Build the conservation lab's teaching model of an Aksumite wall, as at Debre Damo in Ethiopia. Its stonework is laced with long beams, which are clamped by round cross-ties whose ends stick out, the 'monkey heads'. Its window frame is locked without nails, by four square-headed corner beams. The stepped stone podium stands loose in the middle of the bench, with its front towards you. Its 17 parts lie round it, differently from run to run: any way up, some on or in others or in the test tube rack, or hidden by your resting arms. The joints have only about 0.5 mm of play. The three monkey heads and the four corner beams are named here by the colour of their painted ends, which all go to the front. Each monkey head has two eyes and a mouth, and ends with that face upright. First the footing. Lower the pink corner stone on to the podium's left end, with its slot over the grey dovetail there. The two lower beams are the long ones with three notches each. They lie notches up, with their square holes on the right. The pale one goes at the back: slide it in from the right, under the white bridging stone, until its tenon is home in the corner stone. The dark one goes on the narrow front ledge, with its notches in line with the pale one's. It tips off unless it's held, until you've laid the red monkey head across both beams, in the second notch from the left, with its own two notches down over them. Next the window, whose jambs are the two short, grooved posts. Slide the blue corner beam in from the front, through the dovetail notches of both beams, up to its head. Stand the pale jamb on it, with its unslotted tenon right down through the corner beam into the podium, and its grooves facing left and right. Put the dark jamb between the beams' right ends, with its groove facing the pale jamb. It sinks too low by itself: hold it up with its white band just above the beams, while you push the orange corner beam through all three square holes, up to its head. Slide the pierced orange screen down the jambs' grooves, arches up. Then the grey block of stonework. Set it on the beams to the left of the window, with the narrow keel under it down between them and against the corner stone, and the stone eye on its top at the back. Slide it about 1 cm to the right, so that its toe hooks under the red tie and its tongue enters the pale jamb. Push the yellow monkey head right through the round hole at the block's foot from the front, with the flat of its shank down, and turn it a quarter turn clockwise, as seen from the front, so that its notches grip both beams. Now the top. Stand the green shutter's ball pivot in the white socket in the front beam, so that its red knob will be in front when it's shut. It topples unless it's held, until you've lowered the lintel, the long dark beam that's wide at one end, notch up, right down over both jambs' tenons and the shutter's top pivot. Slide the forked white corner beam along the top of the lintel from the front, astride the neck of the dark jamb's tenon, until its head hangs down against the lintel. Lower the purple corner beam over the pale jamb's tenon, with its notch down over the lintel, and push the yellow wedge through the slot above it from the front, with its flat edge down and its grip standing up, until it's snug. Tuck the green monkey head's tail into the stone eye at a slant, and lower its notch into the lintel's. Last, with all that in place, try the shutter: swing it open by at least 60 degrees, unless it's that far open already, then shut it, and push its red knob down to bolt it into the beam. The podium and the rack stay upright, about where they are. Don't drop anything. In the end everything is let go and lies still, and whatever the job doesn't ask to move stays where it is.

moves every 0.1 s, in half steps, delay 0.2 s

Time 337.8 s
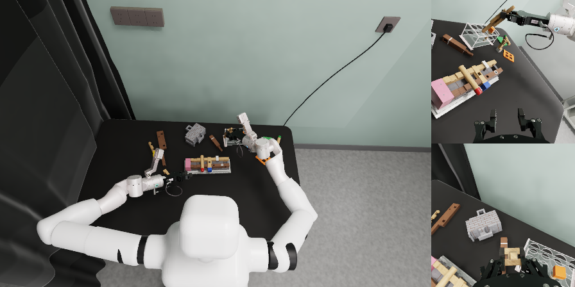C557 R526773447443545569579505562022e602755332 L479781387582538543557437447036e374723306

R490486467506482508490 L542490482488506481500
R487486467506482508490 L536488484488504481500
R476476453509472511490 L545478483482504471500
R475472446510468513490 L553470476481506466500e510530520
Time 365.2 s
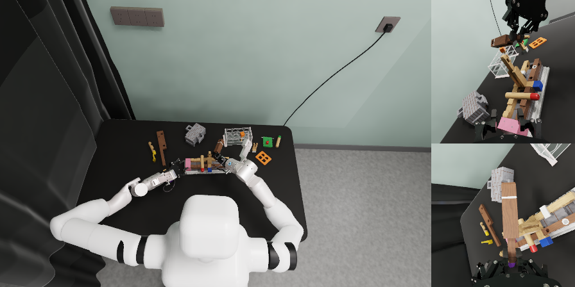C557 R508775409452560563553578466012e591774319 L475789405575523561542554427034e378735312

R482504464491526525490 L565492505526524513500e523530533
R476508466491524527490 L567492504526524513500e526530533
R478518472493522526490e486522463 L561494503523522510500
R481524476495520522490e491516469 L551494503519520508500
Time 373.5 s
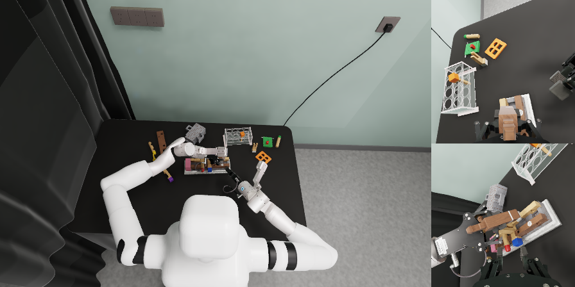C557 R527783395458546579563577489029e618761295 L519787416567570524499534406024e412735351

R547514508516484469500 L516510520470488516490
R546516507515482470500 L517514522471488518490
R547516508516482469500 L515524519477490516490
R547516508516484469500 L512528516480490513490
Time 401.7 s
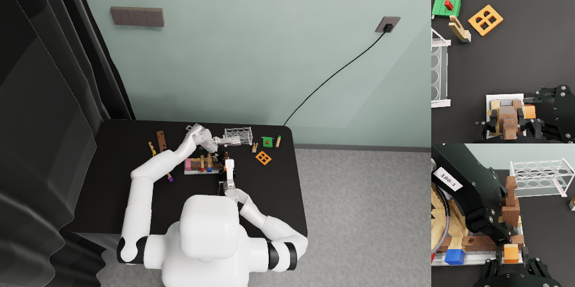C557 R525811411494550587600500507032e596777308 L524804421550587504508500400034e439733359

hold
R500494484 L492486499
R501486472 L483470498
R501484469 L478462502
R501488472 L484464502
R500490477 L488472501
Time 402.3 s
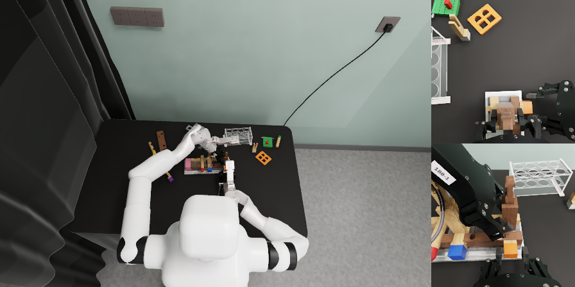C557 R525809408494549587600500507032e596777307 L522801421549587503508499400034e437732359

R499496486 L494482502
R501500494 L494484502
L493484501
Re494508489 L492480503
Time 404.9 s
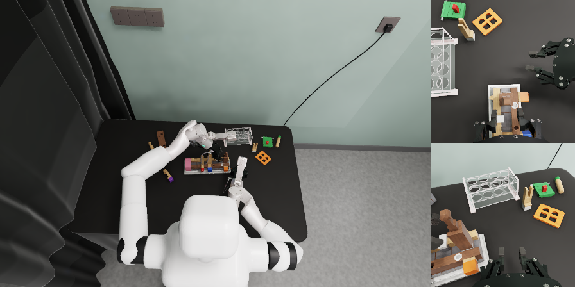C557 R545802409521550584597500476024e590782300 L518793421550587504508500400034e431728359

R560512524500528500500e440524486
R550520514497524502500
R549518517498522501500
R561518523500528500500e451510506
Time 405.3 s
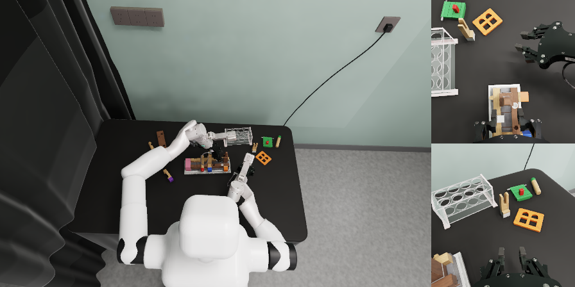C557 R557804414536550579591500458024e581785300 L518793421550587504508500400034e431728359

R553512522500524500500e446512502
R543528519498522504500
R550534522498522501500
R553530525499522498500e462500523
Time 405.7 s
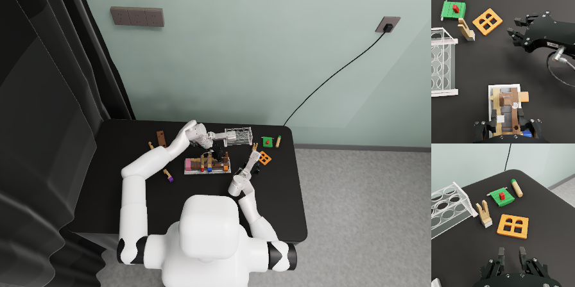C557 R567806418547550573584500445024e574787301 L518793421550587504508500400034e431728359

R530516515500514500500e463502508
R516522510500510503500
R520522512500510500500
R523522513500510500500
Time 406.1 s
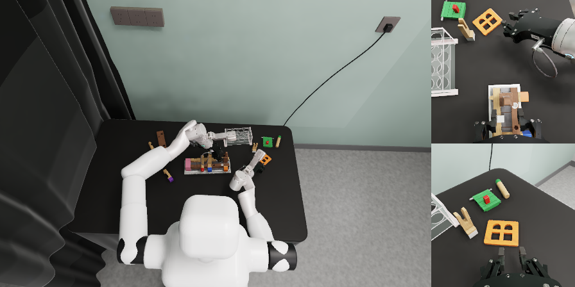C557 R574811421556550566576500435024e568787304 L518793421550587504508500400034e431728359

R517516512500508500500
R515514509
R512510509500504500500e482500506
R511510507500506500500e481500508
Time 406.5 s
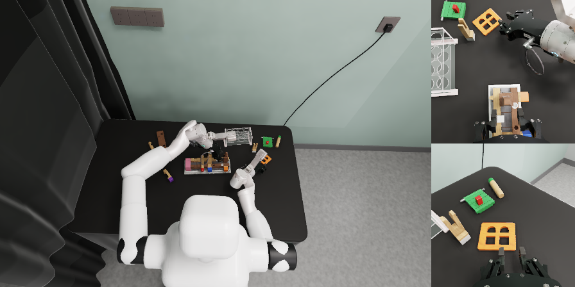C557 R578815423559550563573500431024e566786307 L518793421550587504508500400034e431728359

R509514505498506501500
R511512507
R509508505500504500500
R505504503
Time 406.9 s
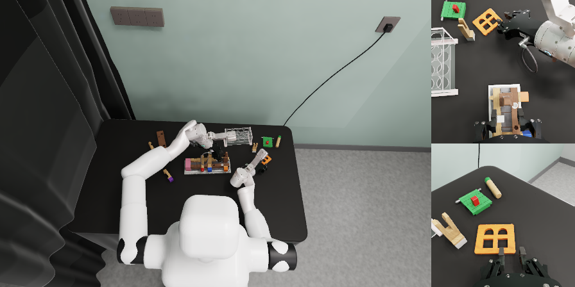C557 R580817425561550561570500429024e564786308 L518793421550587504508500400034e431728359

hold
hold
hold
hold
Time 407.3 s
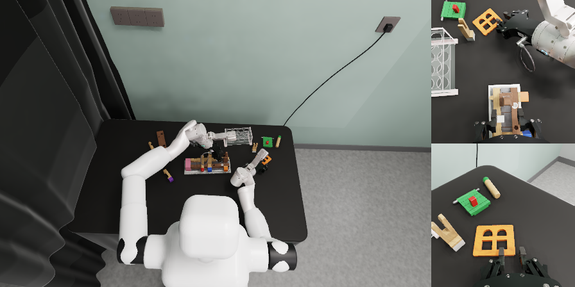C557 R581818425562551560570500428024e564786309 L518793421550587504508500400034e431728359

R510506510
R517512515
R517510515
R514510512
R513508510
R512508509
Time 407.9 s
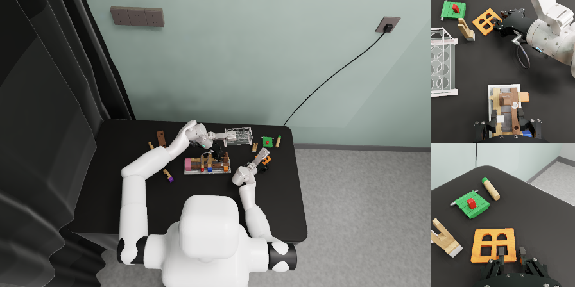C557 R583820428562550560569500428024e564785311 L518793421550587504508500400034e431728359

R508504507
R508506507
R509506508
R512508509
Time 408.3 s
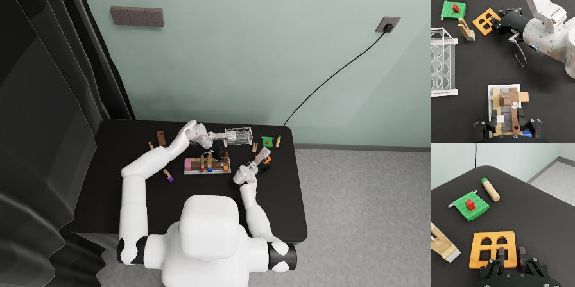C557 R585821429562550560569500428024e565785313 L518793421550587504508500400034e431728359

R508504507
R504502502500500500476
R503500500501500502476
R503500500501500502487
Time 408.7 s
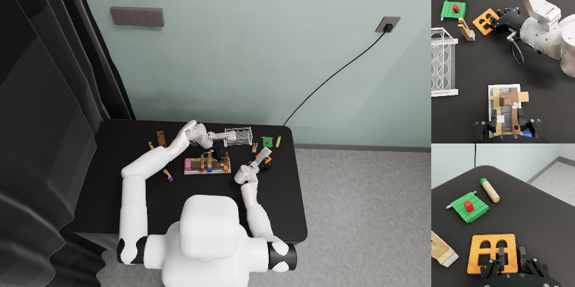C557 R586822430562550560569500428014e565784314 L518793421550587504508500400034e431728359

R503500500500500500488
R500502500500500500488
R500502500500500500488
hold
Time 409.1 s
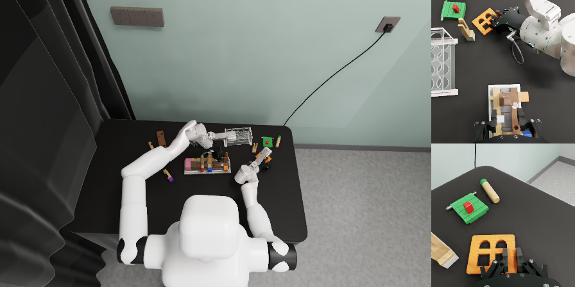C557 R586822431562550560569500428013e565784313 L518793421550587504508500400034e431727359

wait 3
R499478496 L484476518515504503486
R499458493 L469450535531508504486
R489444489506490498490 L461438544538510503491
R479444483508480497490 L464442541537512504500
R466450476511470494490 L468446540537512504500
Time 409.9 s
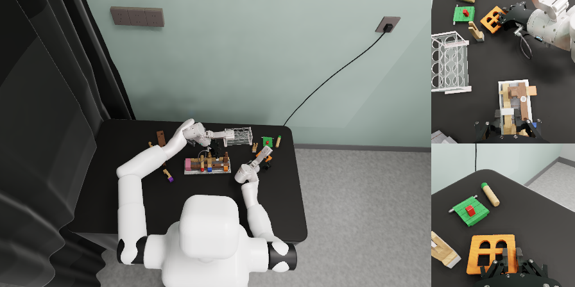C557 R586815430561549562571501430013e568785310 L513785426548586516503517401021e425724358

R457450475513466494490 L471450538537512504500
R458456472512464493490 L472458535537514504500
R456454473513462494490 L476460534537516504500
R459458474515462493490 L479464532535516503500
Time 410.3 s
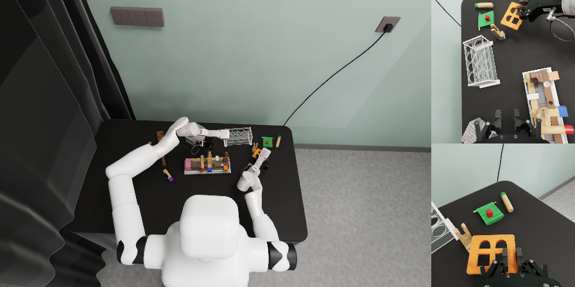C557 R578805425546542578585503448013e577786300 L507775435548581534494542410021e417720356

R459462474514464492490 L481464528535516503500
R457468475512464493490 L483466521534516504500
R456470476512464493490 L486466518534518504500
R459474477514464492490 L491468512532520502500
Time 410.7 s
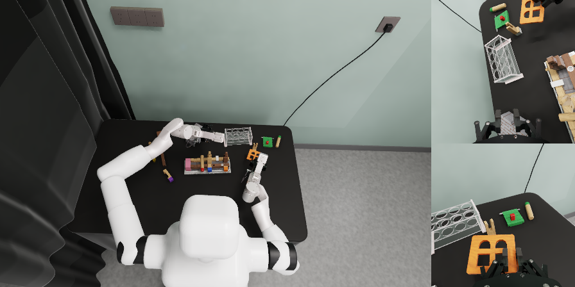C557 R570798422527532591595504470013e588784290 L504768440551572547484561422021e412718354

R457476478512462493490 L492470509531520504500
R457480478512464493490 L496472501531522504500
R458480479515464493490e544470478 L496472495531522504500
R457484478512464493490 L497474487528524503500
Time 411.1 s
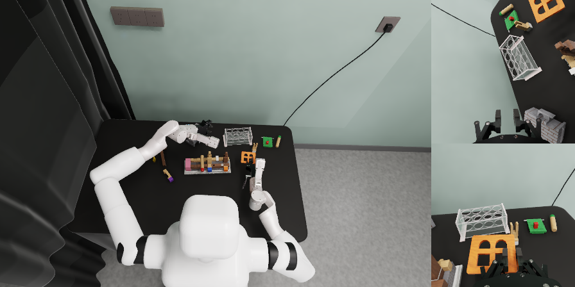C557 R561793418503522597600501497013e600778284 L502760443557561555473577442021e406717351

R461482480512466493490 L499474483528526503500
R460476481515464493490 L501476476528526503500
R460480481514464492490 L501480469527526505500
R461486480511464491490 L502484460524528504500
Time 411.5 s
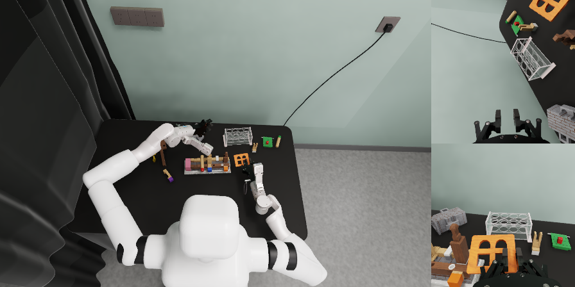C557 R551788414478513597597496523013e608772282 L502754440566550556463587466021e401717347

R460484481512464493490 L501486456522530505500e475508479
R461480483515466493490 L499492447521530507500e474510477
R461480483515466493490 L500494442519532505500
R461482483512464493490 L498504433518534506500
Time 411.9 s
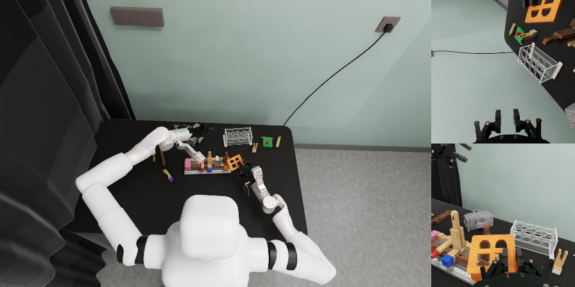C557 R542784409453505588587488547013e614767283 L503750432575543550455589491021e396717343

R460480485512464493490 L496510430516532508500
R463480486513466494490 L491520428512532509500
R464482487513468494490 L490526429510532510500
R477488493509480495490 L490522452508520507500
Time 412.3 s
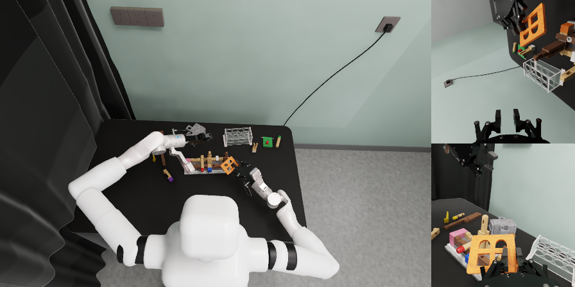C557 R532780404429500571569478569013e616764288 L502751417584541534451586516021e391718338

R478490495509482495490 L491526453504518505500
R469490489510476497490 L489538440503524508500
R471490492510478497490 L487542444503524510500
R474490493508478497490 L486546450502522509500
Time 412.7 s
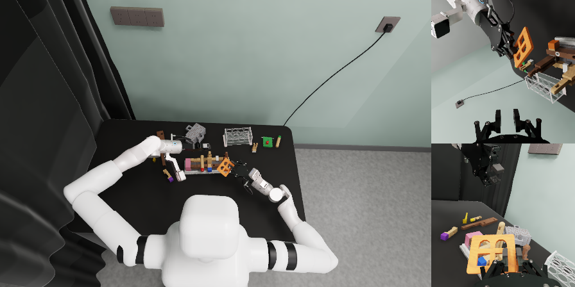C557 R527778402418498557555471578013e615764293 L500756406587544522451582529021e388718335

R473492491508476497490 L486552450502520509500
R472492494510478497490 L484562447500520510500
R482494499507486499490 L490540465499514506500
R480498498506486498490 L489544470497512505500e499520496
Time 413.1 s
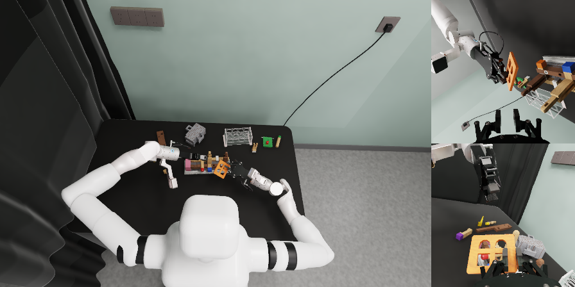C557 R522777400411497545543466584013e614765299 L498763397587549512451578538021e387719333

R477500493508482497490 L486554466498514507500e500522497
R475498494508480497490 L486558466498514507500
R480498498506484498490 L489544473498510507500
R475498497509482498490 L493526485498504504500
